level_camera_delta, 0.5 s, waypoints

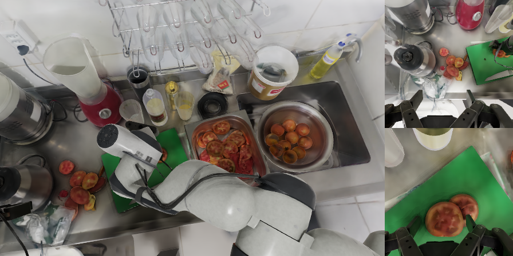R -180 949 236, 16 98 9, 95 -13 -27, 88. L -463 641 19, -3 97 25, 99 -1 16, 88. Camera 1207, 0 94 35, 100 0 0

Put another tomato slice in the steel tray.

R501500500499500501483 L500500500500500500499
